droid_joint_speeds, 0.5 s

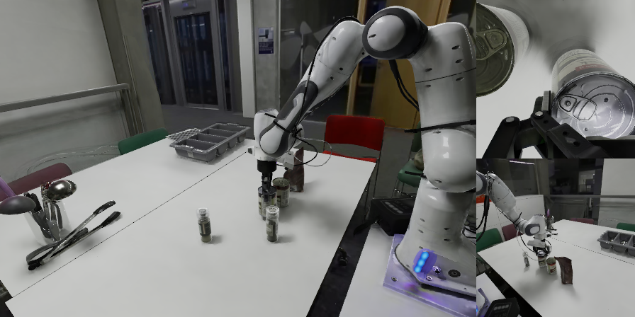R joints -4 18 3 -132 2 148 -27, 523 -5 100, -2 3 -100, -43 90 3, 75. Camera 82 752 654, 55 -73 -40, -81 -59 -5

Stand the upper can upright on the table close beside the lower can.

[0.00, 0.06, 0.00, 0.01, 0.00, 0.05, 0.00, 0.60]
